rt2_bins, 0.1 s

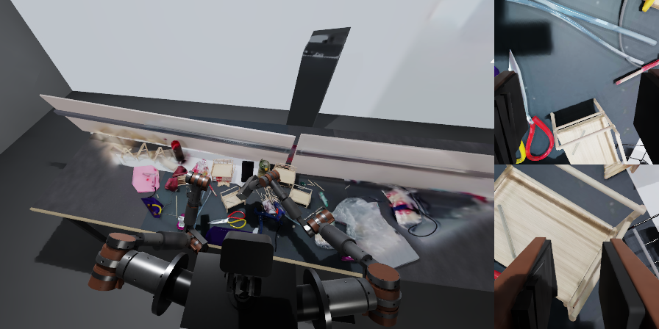R 549 74 157, 30 43 -85, 89 -45 9, 19. L 434 299 222, 20 6 -98, 94 27 21, 46. Camera -130 -2 1259, 63 4 -78, 11 -99 3

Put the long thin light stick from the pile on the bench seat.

0 142 103 110 131 132 101 186 128 128 128 128 128 128 92
